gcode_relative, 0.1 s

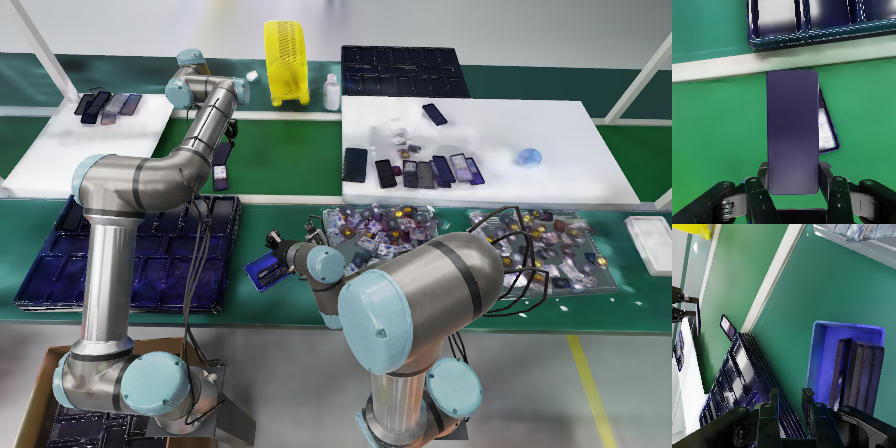R 373 118 132, 52 52 -68, -48 -48 -73, 26. L 812 337 103, -14 -13 -98, 4 99 -14, 52. Camera -161 -42 1039, 57 -2 -82, 1 -100 3

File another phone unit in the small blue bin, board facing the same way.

T1 G91 G1 X0.0 Y0.0 Z0.0 A0.0 B0.2 C0.0 S26.1
T2 G91 G1 X-0.3 Y0.0 Z-0.4 A0.0 B0.0 C0.0 S35.1
